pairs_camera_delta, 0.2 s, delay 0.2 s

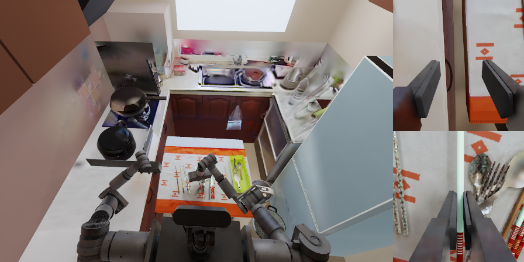R 16 349 1300, -5 50 87, 98 -16 15, 4. L -297 282 1228, 0 52 86, 100 4 -3, 36. Camera 1261, 0 -66 -75

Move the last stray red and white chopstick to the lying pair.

R: position x=+87 y=+3 z=+2 rotation rx=+2.3 ry=+6.5 rz=+7.9 grip=-4 | L: position x=+0 y=+0 z=+0 grip=-1
